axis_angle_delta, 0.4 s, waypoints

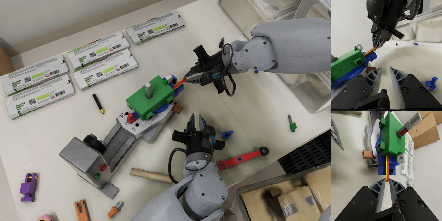R 497 -248 114, 44 55 -71, 76 19 62, 7. L 385 -215 85, 83 -44 -33, -53 -80 -28, 18. Camera 117 23 809, 41 -21 -89, -47 -89 0

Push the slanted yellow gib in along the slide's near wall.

right position: -0.2 0.4 0.1; rotation: -0.83 -0.12 -0.54 2.1; gripper: 0.0
left position: 0.0 0.0 0.0; rotation: 0.28 0.68 0.68 0.1; gripper: 1.9
